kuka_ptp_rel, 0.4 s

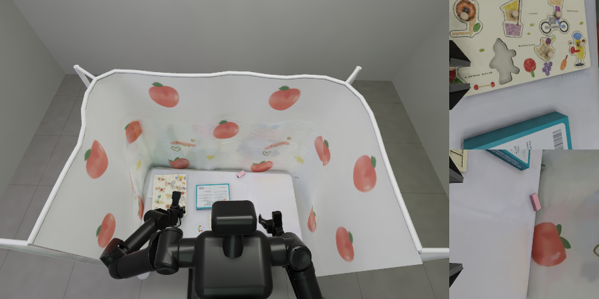R joints 58 -18 -2 -141 -15 26 -5, 251 -229 146, 80 12 -59, 14 -99 -1, 86. L joints 16 57 -23 -116 72 36 36, 319 290 47, 48 -6 -88, -12 -99 0, 20. Camera -112 40 1499, 51 -2 -86, -1 -100 1

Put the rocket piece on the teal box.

L: PTP_REL {A1 1.01, A2 0.18, A3 0.50, A4 1.00, A5 -0.16, A6 -1.41, A7 -0.78}
L: GRIP(20.3)
